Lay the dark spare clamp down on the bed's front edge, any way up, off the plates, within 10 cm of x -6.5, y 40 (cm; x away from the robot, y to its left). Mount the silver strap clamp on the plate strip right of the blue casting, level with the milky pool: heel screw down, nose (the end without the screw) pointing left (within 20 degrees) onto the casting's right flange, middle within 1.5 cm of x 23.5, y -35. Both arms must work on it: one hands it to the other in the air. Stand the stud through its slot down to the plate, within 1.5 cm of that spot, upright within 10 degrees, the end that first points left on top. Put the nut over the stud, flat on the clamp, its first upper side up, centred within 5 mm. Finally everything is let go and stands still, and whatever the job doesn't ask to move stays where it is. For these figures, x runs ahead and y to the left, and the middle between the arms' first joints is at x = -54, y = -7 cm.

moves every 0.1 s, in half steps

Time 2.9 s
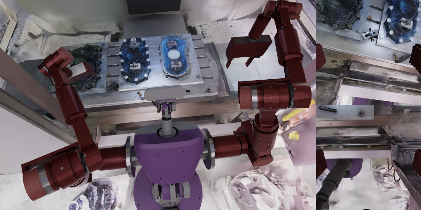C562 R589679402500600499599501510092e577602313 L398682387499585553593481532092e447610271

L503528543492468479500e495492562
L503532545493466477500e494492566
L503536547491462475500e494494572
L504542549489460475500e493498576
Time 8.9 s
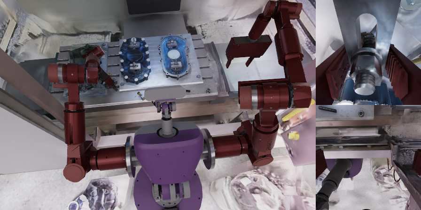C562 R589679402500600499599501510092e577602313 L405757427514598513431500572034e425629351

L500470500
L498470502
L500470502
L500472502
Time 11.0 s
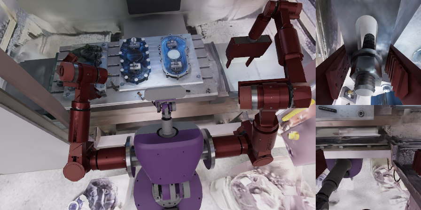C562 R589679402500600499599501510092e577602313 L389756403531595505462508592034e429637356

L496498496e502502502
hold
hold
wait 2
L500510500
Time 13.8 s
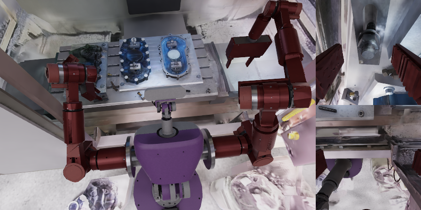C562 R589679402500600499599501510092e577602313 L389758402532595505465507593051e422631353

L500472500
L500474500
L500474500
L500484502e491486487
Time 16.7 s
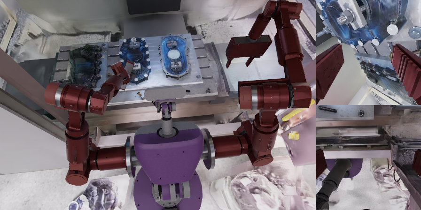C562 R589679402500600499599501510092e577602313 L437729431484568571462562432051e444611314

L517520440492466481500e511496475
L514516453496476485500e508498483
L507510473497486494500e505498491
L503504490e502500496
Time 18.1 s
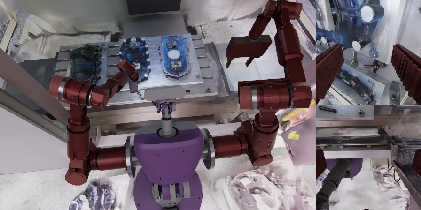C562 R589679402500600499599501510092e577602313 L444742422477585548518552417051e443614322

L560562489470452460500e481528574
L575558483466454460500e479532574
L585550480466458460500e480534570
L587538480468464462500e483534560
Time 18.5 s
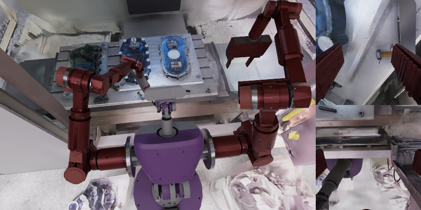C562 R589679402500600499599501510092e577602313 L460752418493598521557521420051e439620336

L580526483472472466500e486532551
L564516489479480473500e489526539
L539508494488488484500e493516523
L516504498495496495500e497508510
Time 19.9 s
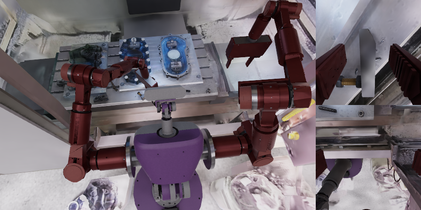C562 R589679402500600499599501510092e577602313 L473761416507599508570501428045e436627347

L502518498
L502526498
L500528498
L500528498
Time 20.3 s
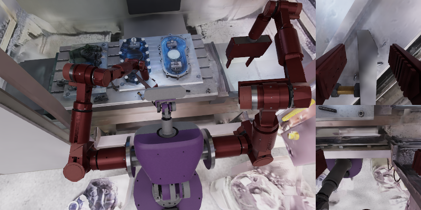C562 R589679402500600499599501510092e577602313 L473766416507599508570501428045e436629349

L500526500
L500524500
L500514500
L500500500
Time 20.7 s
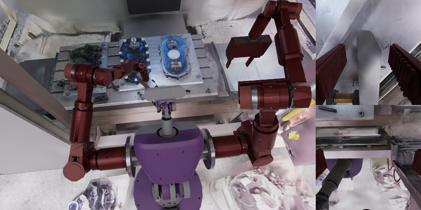C562 R589679402500600499599501510092e577602313 L472768417507599508570501429045e436630350

L500500500
L498486500
L498488500
L498496500
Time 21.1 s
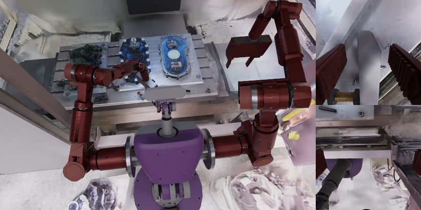C562 R589679402500600499599501510092e577602313 L472768417507599508570501429045e436630350

hold
hold
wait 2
L500500500500500500482
L500500500500500500482
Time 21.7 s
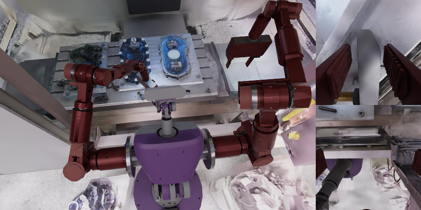C562 R589679402500600499599501510092e577602313 L472768416507599508570501429031e436630350

L500500500500500500493
hold
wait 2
L502506500
L502510500
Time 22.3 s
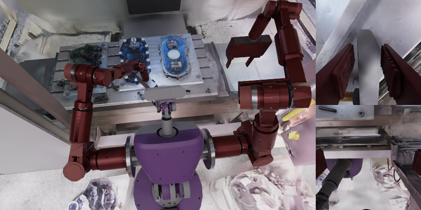C562 R589679402500600499599501510092e577602313 L472768416507599508570501429027e436630350

L500512498
L500514498
L500508500500500500473
L500502498500500500473
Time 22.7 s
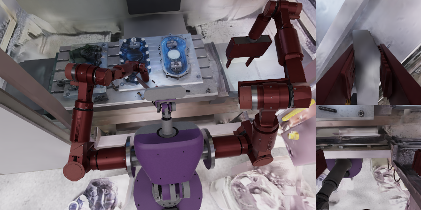C562 R589679402500600499599501510092e577602313 L472770416507599508571501429019e436631351

L500500500500500500481
L500500500500502500481
L500500500500502500481
L500490500
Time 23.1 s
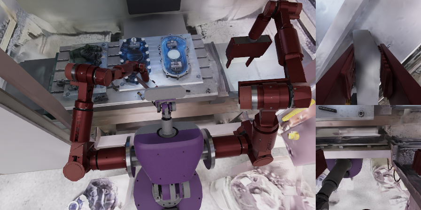C562 R589679402500600499599501510092e577602313 L472770416507599508570501429019e436631351

L498478500
L500474500
L502470502
L500470502e485484490
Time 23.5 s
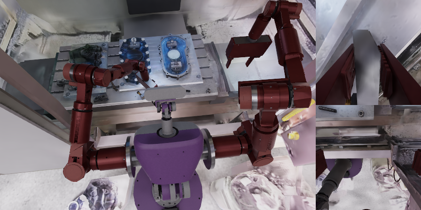C562 R589679402500600499599501510092e577602313 L472766415507600507570501428019e436629349

L500470502e483486492
L500482502
L500494500
hold
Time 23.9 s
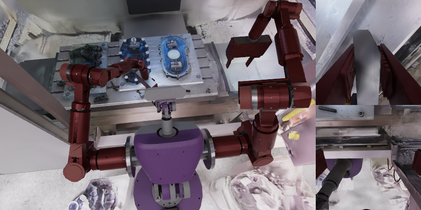C562 R589679402500600499599501510092e577602313 L472762415507600507569501428019e434627348

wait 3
L507496505502498496490e500498498
L524490517507492491490e501496494
L546478534512484483490e501492492
L563464550519478474490e499490488
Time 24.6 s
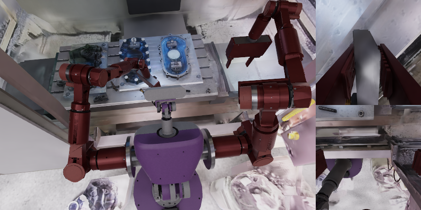C562 R589679402500600499599501510092e577602313 L477760419513598512573499432019e434627347

L571450565524470469490e500486484
L570434577526462465490e502484480
L562418588528456463490e503482478
L543406594530450463490e501482476
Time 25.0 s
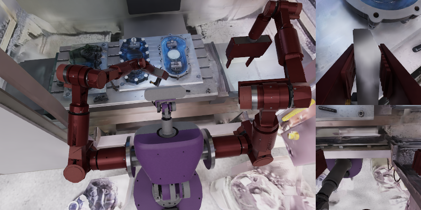C562 R589679402500600499599501510092e577602313 L493744437531586541590488457019e434623343

L519398595530446463490e501480474
L493396592528444463490e501480474
L468398583526442467490e501482474
L446408568524440471490e503482474
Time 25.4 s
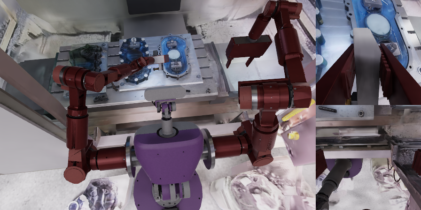C562 R589679402500600499599501510092e577602313 L490723456527566570595469494019e434619337

L431418554521444474490e501484476
L423434535515446478490e501486478
L423448521512452483490e502488480
L430464510510460485490e502490482
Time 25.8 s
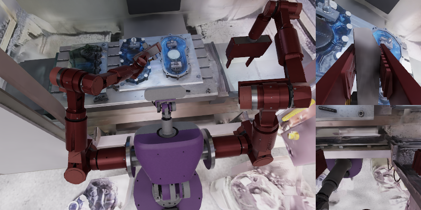C562 R589679402500600499599501510092e577602313 L474710463506555583586454524019e435616333

L447476504507472491490e501492488
L470486500502484496490e501496492
L488494499500494498490e500498496
hold
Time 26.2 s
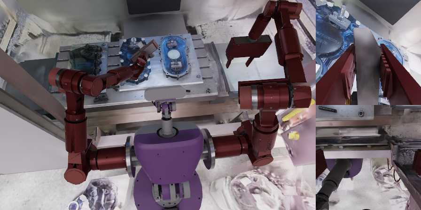C562 R589679402500600499599501510092e577602313 L469708463500553584581451531019e435615331

hold
hold
hold
R494504503500502502500e500500502
R470512515501504508500e501500510
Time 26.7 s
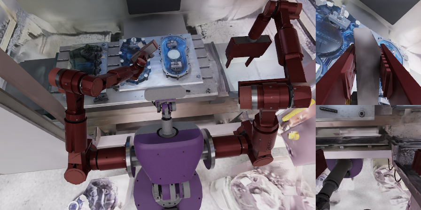C562 R587679403498600500600502509092e577602314 L469708463500554584581451531019e435615331

R440524529502510516500e501502522
R411534542501516524500e502504534
R386542549498522532500e505506545
R363546552495530540500e506508553
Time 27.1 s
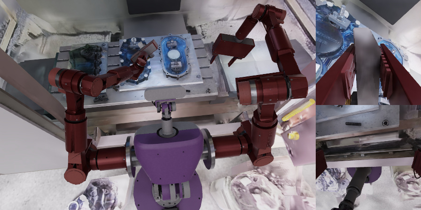C562 R567687412478598502597522494092e578603321 L469708463500553584581451531019e435615331

R347542555491536545500e505510559
R336538555484542548500e504514565
R332532555476550552500e504518569
R334524555467556555500e504522571
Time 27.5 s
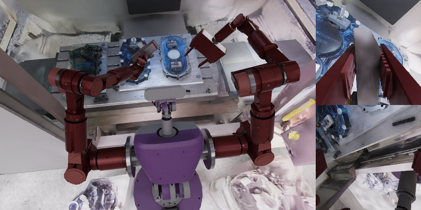C562 R532694424445583504574551457092e579606335 L469708463500553585581451531019e435615331

R342518556459560556500e506526573
R359516556451562555500e506528573
R376516558444562552500e504532571
R395518558438562547500e504534569
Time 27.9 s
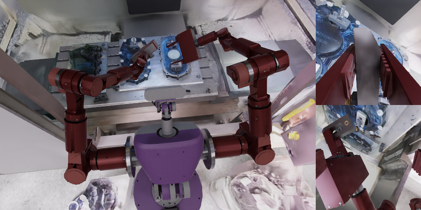C562 R503697437419558510522546414093e580612349 L469708463500553585581451531019e435615331

R415522558437560543500e505534563
R433530557435556541500e503534559
R448538550435552537500e502534553
R461542542440546529500e503532545
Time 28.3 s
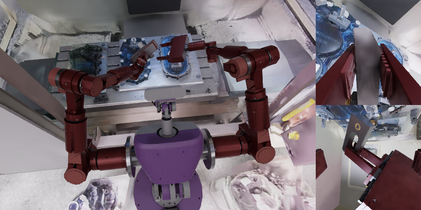C562 R489703448411541523475500403093e580619361 L469708463500553585581451531019e435615331

R472540533447538524500e504528537
R481536526457530521500e502524530
R488530517468522514500e501518522
R493520509481514508500e501510512
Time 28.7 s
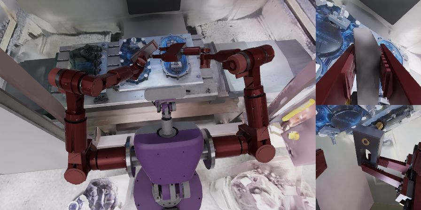C562 R485710453412536530458469415093e581623367 L469708463500553585581451531019e435615331

R498508504494504503500e500504504
hold
hold
hold
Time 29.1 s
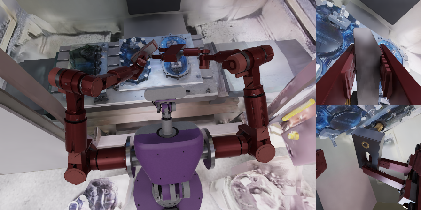C562 R485711453412536530458467416093e581624367 L469708463500553585581451531019e435615331

hold
R489502505500498500487
R481504508500498502487
R483506506500498502495e518516522
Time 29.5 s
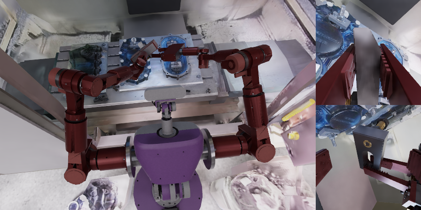C562 R483712454411536529459466415081e581625369 L469708463500553585581451531019e435615331

R485506506498498502490e525518523
R485504508498498502490
R485506508
R489504505
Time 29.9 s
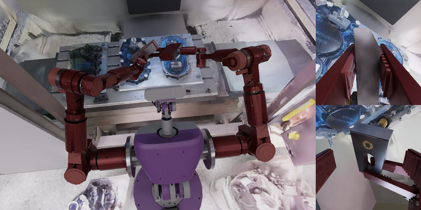C562 R480712456411535528460465415072e583628373 L469708463500553585581451531019e435615331

R490504503500498500493e518514516
R488504503500498502494e522516519
R489502505
R489504505
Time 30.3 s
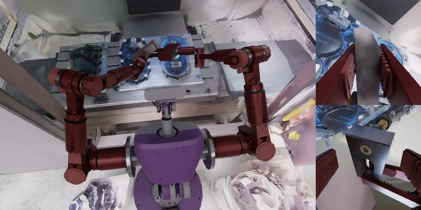C562 R478713456410535527461465415067e584631375 L469708463500553585581451531019e435615331

R494502503
R494504501e513510510
R492504501e515512512
R494502503
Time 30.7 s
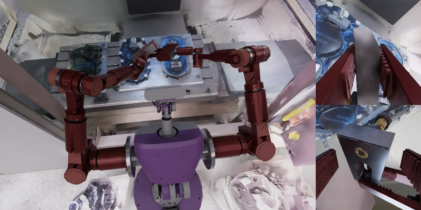C562 R475714456410534526462465415067e585632377 L469708463500553585581451531019e435615331

R494502503
R494502501
R494502501
R496502502e513510510
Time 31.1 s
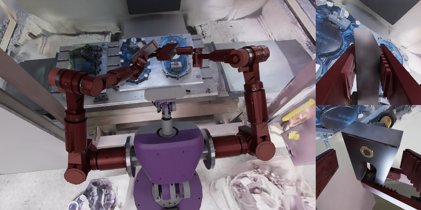C562 R475714457410535527461465415067e585633377 L469708463500553585581451531019e435615331

R496502502e515510510
R498502502
R496502502
R496502502
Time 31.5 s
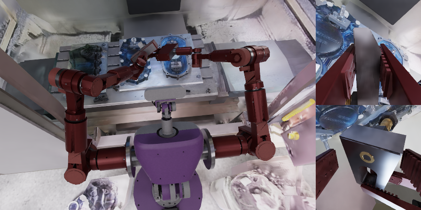C562 R474715457410535527461465415067e587634378 L469708463500553585581451531019e435615331

R496500502
R496502502
R496502500e509508507
R498502500500498500460e511506507
